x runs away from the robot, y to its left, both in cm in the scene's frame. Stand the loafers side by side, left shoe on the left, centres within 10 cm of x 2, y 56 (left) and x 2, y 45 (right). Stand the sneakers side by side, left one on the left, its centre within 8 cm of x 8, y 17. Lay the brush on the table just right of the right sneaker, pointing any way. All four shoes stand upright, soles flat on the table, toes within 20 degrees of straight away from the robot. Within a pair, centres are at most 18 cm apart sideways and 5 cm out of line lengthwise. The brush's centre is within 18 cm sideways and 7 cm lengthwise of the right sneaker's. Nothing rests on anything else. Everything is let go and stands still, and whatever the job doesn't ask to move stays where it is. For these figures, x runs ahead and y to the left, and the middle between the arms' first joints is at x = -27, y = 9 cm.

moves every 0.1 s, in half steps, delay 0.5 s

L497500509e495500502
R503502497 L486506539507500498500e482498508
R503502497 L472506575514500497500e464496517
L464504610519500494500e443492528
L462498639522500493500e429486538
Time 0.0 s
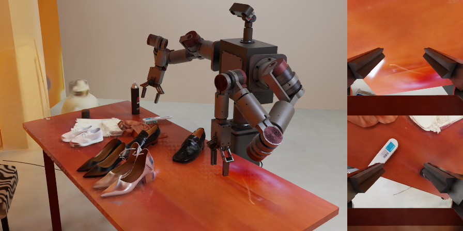C520 R463679810473596492415480548082e482633865 L544677587501600499463501593082e581629562

R501502496 L465490664521500489500e414474547
L475482678520498486500e406462559
L488476683515496482500e404450569
L502472682509492480500e405436580
L515472674504486478500e412422589
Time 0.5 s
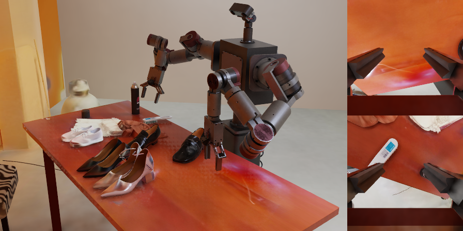C520 R463679810473596492415480548082e482633865 L537677608503599510462492592082e570626567

L524474660496482477500e422412597
L527480640488476481500e437404603
L525490624482468485500e453400606
L516498606481464489500e470402606
L507504590479460494500e483406605
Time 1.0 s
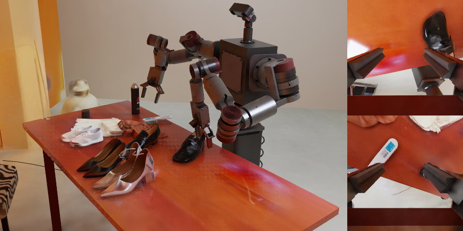C520 R463679810473596492415480548082e482633865 L536671658520595522450491586082e547610588

L495512573477458498500e496414599
L482512561482460504500e506424589
L474512548485462507500e513438575
L471512538488468509500e513454562
L475508527491476507500e513468545
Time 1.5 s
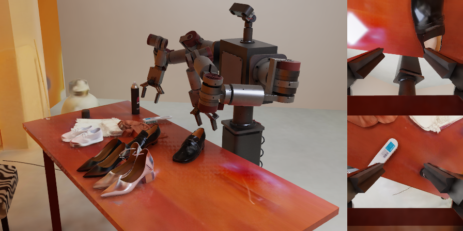C520 R463679810473596492415480548082e482633865 L541670685526595514427510567082e537589611

L484504515497486503500e507482526
L493502508500494500500e504494508
L496502505
L498500506
L500500506
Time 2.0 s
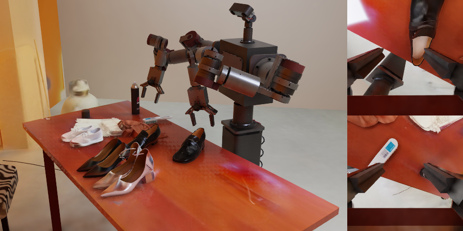C520 R463679810473596492415480548082e482633865 L536674695518598507409513539082e538574629

L500502506
hold
hold
hold
hold
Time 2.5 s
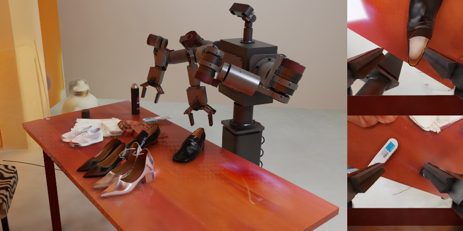C520 R463679810473596492415480548082e482633865 L535674696517598507408513537082e539573631

L499512502500500500460
L499524502500500500460
L499526502500500500464
L499526502500500500484
L499528502
L499528504
L503528503
L506528502
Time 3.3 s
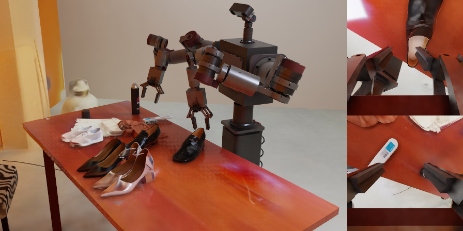C520 R463679810473596492415480548082e482633865 L534678697517598508408513537038e538575632

L506528502
L504524501
L506524502
L506526502
L506526502
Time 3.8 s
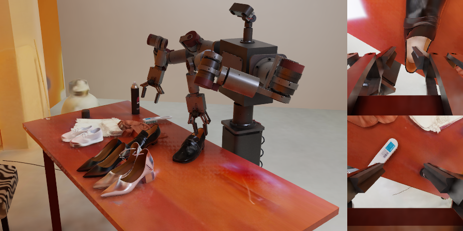C520 R463679810473596492415480548082e482633865 L534685698517598508408513536036e537578633

L504524501
L502514501
L502504501500500500464e503492503
L500500500500500500464e503490503
L497498501499498502477
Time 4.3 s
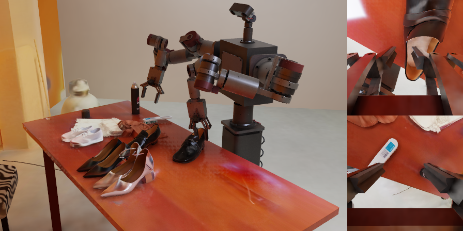C520 R463679810473596492415480548082e482633865 L535691698517598508408513536036e537581634

L499500502500498500495
hold
hold
L500488500
L500476500
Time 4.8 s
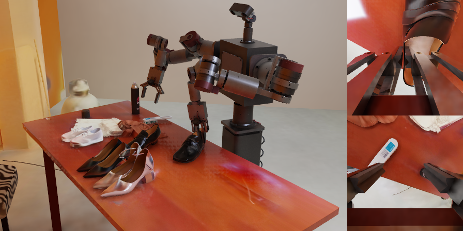C520 R463679810473596492415480548082e482633865 L536693699517598508408513536005e537581635

L498472499
L498478499
L500478500
L500474500
L497470501
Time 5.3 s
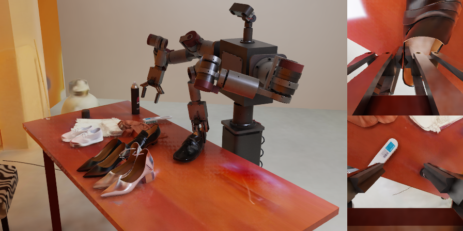C520 R463679810473596492415480548082e482633865 L537691698518598508408514536004e537580635

L498478499
L498490499
hold
hold
hold
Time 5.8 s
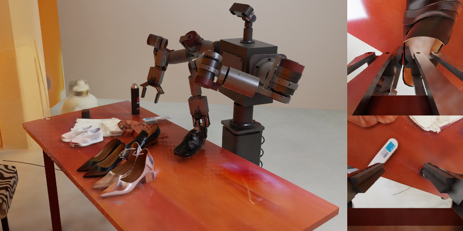C520 R463679810473596492415480548082e482633865 L537684699518598507408514536004e538577635

L500498496e500500494
L496496482502504501496e498502478
L496496460503510499496e494506457
L490494439503512497496e493512438
L489492419504514495496e494518419
L491494403504518495496e500524402
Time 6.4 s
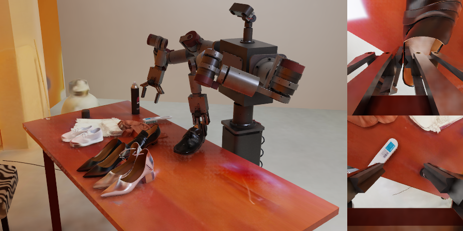C520 R463679810473596492415480548082e482633865 L537683698518598508408514536004e538576632

L494498389505520498496e508530390
L497502375505520498496e519534379
L503504365504520500496e531538375
L510508357504520500496e547542372
L519512349502520501496e560542377
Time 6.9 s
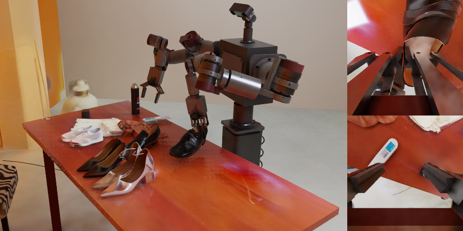C520 R463679810473596492415480548082e482633865 L534681678521597508416514552004e539580613

L529514346500518500496e572540384
L539516348497516501496e584538392
L546514351496514500496e593534404
L554512358494514500496e596528418
L559510368491512501496e596522431
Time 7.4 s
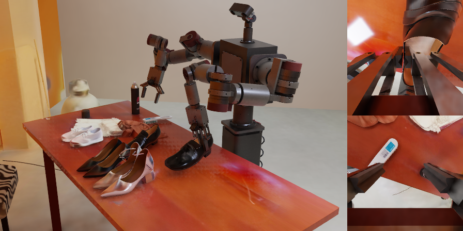C520 R463679810473596492415480548082e482633865 L536682645522597506429512569004e547588586

L558506383492510499496e591516444
L555502403492508499496e582510458
L548500422492506499496e569506470
L537498441494506498496e552504481
L523498466e529502489
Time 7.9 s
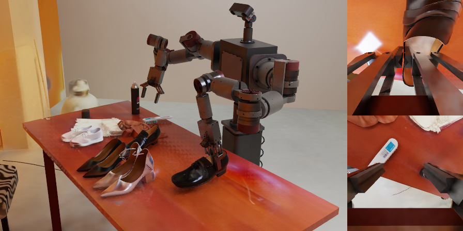C520 R463679810473596492415480548082e482633865 L550685604522598497443515581004e570596561

L509500486e512500496
L503502497
hold
hold
hold
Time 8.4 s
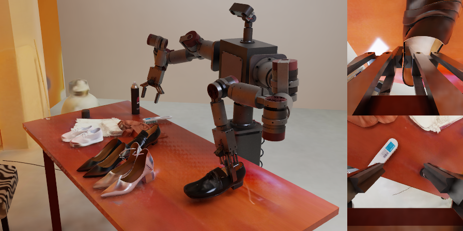C520 R463679810473596492415480548082e482633865 L559685589522597491448520583004e583598554

L500512500
L500524500
L500528500
L502524501
L502520501
L502516501
L502512501e500518500
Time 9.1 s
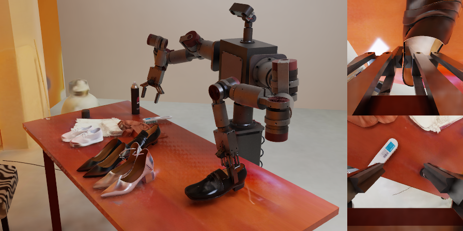C520 R463679810473596492415480548082e482633865 L559688588522597491447520583004e585599553

L500506500500500500530e500516500
L504504501498500499530
L502500501500500500523
L502500501500500500505
hold
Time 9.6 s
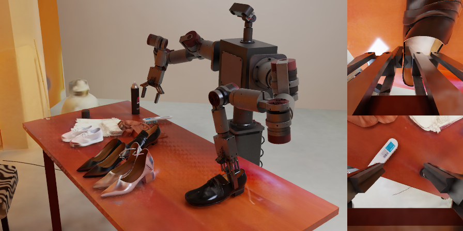C520 R463679810473596492415480548082e482633865 L559692588522597491447520583004e585601553

hold
hold
L497488501
L495478502
L490472503
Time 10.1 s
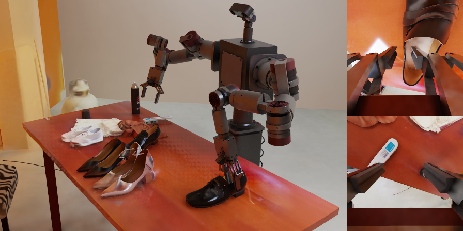C520 R463679810473596492415480548082e482633865 L559692588522597490447520582033e585602553

L490472503
L495484502
L495482502
L495476502
L492472504e490506503
L490472503e490506503
L497486503
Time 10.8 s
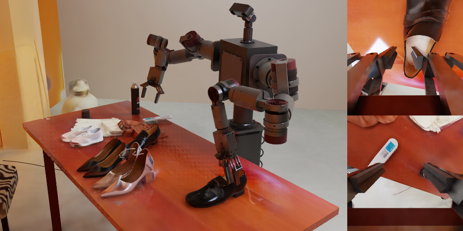C520 R463679810473596492415480548082e482633865 L558687589522597490447520583033e584601554

L497484503
L495476502
L493472502
L492472504
L493482502
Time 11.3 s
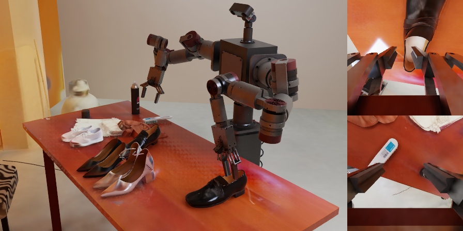C520 R463679810473596492415480548082e482633865 L557681589522597490447520583033e582600554

L496494500
hold
hold
hold
L494500504e495500502
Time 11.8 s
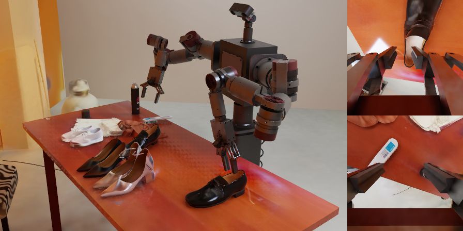C520 R463679810473596492415480548082e482633865 L555675590522597490447520582033e580599555

L478502520504498501500e483502506
L453504540509496503500e467502515
L431506560511494506500e451502524
L413506579512492507500e436504536
L398504599516492508500e425504549
L390504615518490509500e418504560
L386504631518488509500e416502573
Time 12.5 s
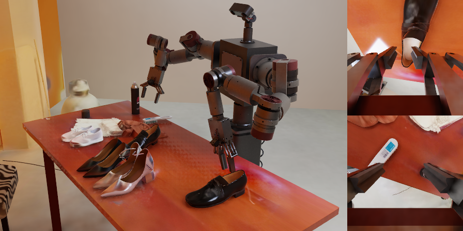C520 R463679810473596492415480548082e482633865 L548676596521598495445516582033e573599559

L383502645518488509500e415502586
L384500653518488509500e419502598
L389500662519488507500e425502607
L399498665516488508500e435500614
L411498661514486507500e447500615
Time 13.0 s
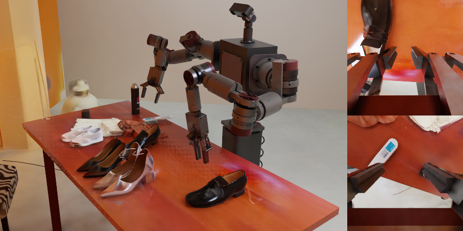C520 R463679810473596492415480548082e482633865 L520677624513598512435499576033e556600573

L422498659514488507500e457500616
L435498649512488507500e470500610
L447498638511490506500e480500606
L459500623510492508500e489500594
L468500603508492507500e496500580
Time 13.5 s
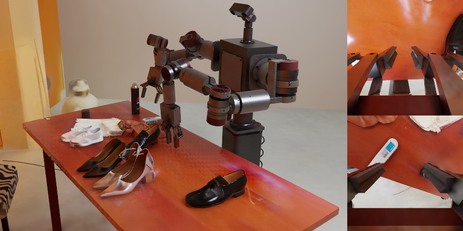C520 R463679810473596492415480548082e482633865 L493676665503596529426483565033e540600599

L479498582505494504500e499500568
L486498561503496503500e502500552
L491500535e502500529
L497500514e501500509
L500500504
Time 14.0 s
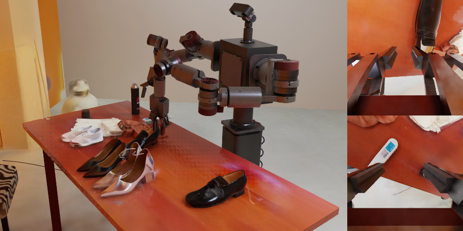C520 R463679810473596492415480548082e482633865 L481676695495593537422473556033e535600621

hold
hold
hold
L499510504502498501511
L497522508502500501511
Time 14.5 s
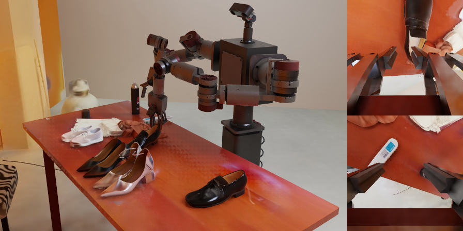C520 R463679810473596492415480548082e482633865 L478676703492592538421471554033e535600630

L497528509500500500507
L498528512
L498520510
L499520508501502498500
L498524510
L500528513
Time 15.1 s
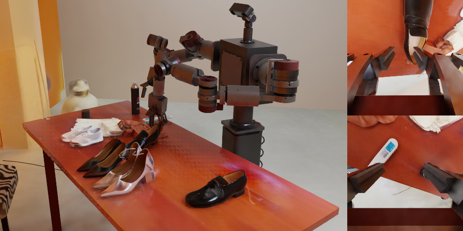C520 R463679810473596492415480548082e482633865 L477680704492592539420470553043e535602632

L499528515
L500520511e504498523
L500520511e506498525
L495522509
L498526512500502500500
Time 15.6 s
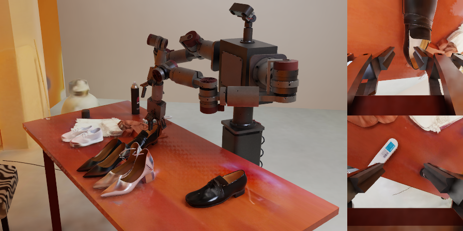C520 R463679810473596492415480548082e482633865 L476685706492592539421471554043e536604637

L501526515
L503520514
L508510503498500499492
L511504493498500499492
L511500487500500500489
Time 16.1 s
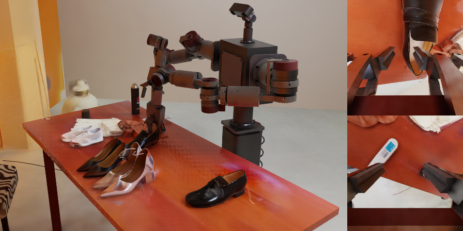C520 R463679810473596492415480548082e482633865 L475692709492592539422470555043e537606643

L508500477500500500493
L503502486500500500466e491488471
L498502493500500500469e497488490
L498498499500500500482
L500500500500500500481
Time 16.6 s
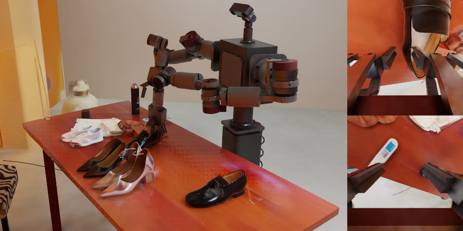C520 R463679810473596492415480548082e482633865 L478693710493592539422471555033e538607643

L500500500500500500481
L504488501
L511478504
L512476502
L509476503
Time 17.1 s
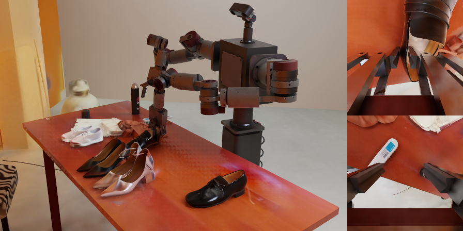C520 R463679810473596492415480548082e482633865 L479694709493592539422471555019e536606637

L509476503
L511474504
L511474504
L511474504
L511474504
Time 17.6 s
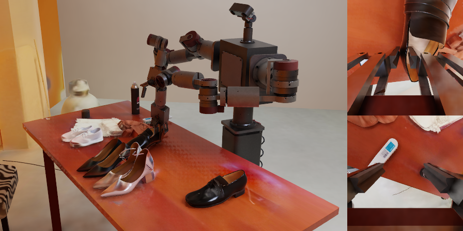C520 R463679810473596492415480548082e482633865 L482690710494592538421472555019e535603634

L511476504
L511476504
L511476504
L511474504e500474489
L511474504e499472491
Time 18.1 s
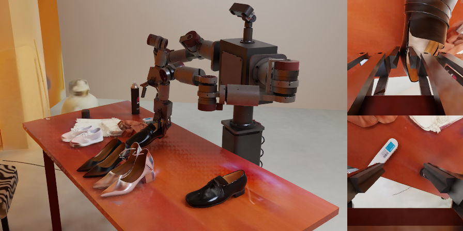C520 R463679810473596492415480548082e482633865 L485684711494592538421472555019e535599631

L509474503
L511474504
L506484502
L500496500
hold
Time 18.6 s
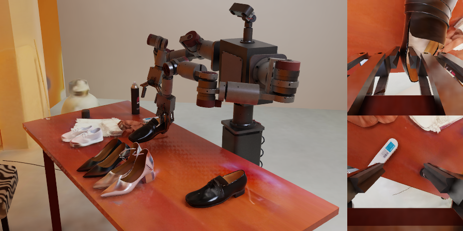C520 R463679810473596492415480548082e482633865 L489677712493592538421472555019e535594629

hold
L508502495501502498490e500504489
L530506475503506492490e498518465
L557508449506514485490e500536432
L578510420509518480490e505554404
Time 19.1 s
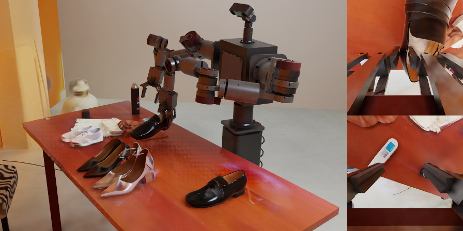C520 R463679810473596492415480548082e482633865 L491675712494592538422472555019e535593624

L591508393512520479490e521568380
L596506365513524483490e540578363
L595504341510524491490e563580357
L594506319507520498490e587578357
L592510306503518503490e608568363
L593514300495516509490e619552378
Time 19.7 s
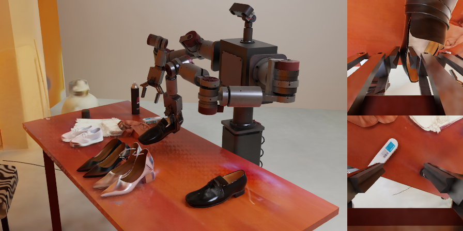C520 R463679810473596492415480548082e482633865 L509675694513589544429477567019e540604605

L593516304488512510490e623536396
L588516317481510510490e620520416
L579510344479508510490e604506436
L562506384483506506490e580498457
L539504429489502502490e549496476
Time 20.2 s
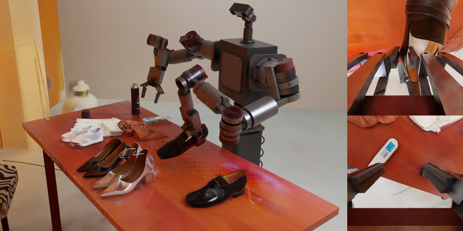C520 R463679810473596492415480548082e482633865 L534676646519588543446474580019e560619573

L516502474e518498492
L504500495
L500500500
hold
hold
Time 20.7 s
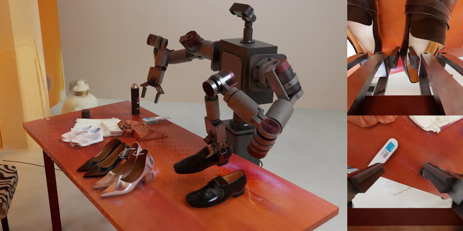C520 R463679810473596492415480548082e482633865 L549678616516594529452481586019e580622559

L500512500
L500524500
L502530501
L502530501
L502524501
L502524501
L502526501
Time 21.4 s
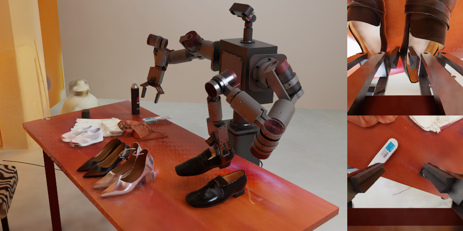C520 R463679810473596492415480548082e482633865 L549680615515594529452481586019e583623558

L503528499
L502530501
L502524501
L502518501
L500518500
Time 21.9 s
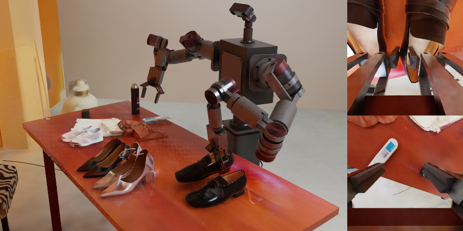C520 R463679810473596492415480548082e482633865 L549686615515594529452481586019e585625558

L500516500
L502512501
L502506501500500500520
L500502500500500500520
L499500502500500500517
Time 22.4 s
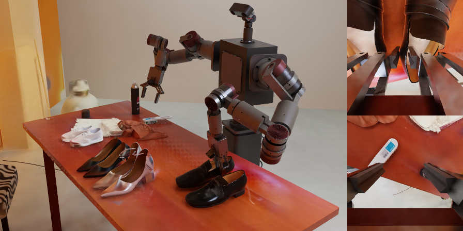C520 R463679810473596492415480548082e482633865 L549693615515595529452482586019e587627558

hold
hold
hold
hold
L500490496
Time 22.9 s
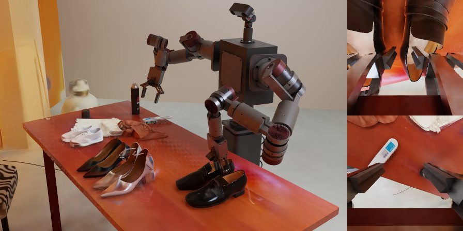C520 R463679810473596492415480548082e482633865 L549694615516595529452482586037e588627558

L496478492
L495472492
L493472491
L496482494
L495482496
L496476492
L495474492
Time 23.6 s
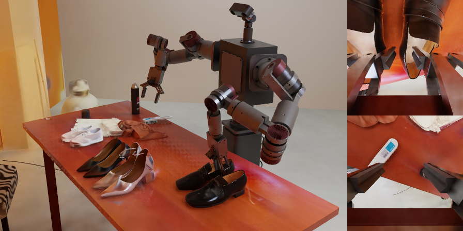C520 R463679810473596492415480548082e482633865 L549691615516594529453481586037e587626558

L495474492
L496482494
L496482494
L496476494
L495472492
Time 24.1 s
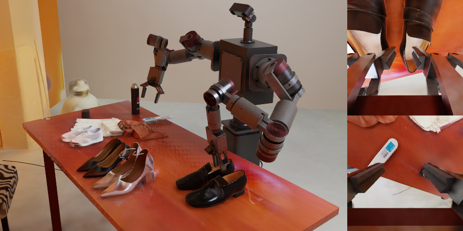C520 R463679810473596492415480548082e482633865 L548685613516594529453481586037e585624558

L495474492
L496484494
L498494499
hold
hold
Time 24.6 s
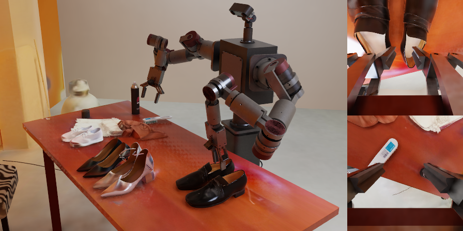C520 R463679810473596492415480548082e482633865 L547679611516594529453481586037e583622558

hold
L501474468498500499500e503482492
L507412411496498499500e509448480
L523364380499498502500e519426473
L524380411e521440478
L511444464e510472491
L501488492
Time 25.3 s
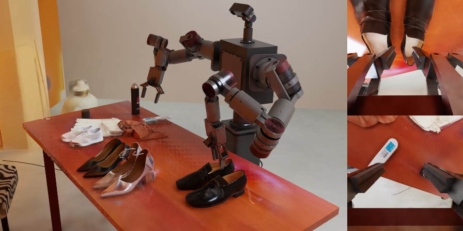C520 R463679810473596492415480548082e482633865 L547672605517595528453483586037e583617556

hold
hold
hold
R501502498500502500500e500500500
R504504495496508499500e499500502
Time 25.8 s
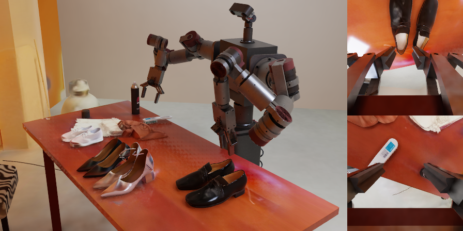C520 R463679810473596492415480548082e482633865 L551654590515595528452482586037e586608553

R507506488493514495500e500498504
R511512483492520493500e499498504
R514514480489526494500e500498504
R517516476486530491500e502498505
R520518475487532489500e502498507
R522520476488536487500e500496506
R522518476488536487500e500496506
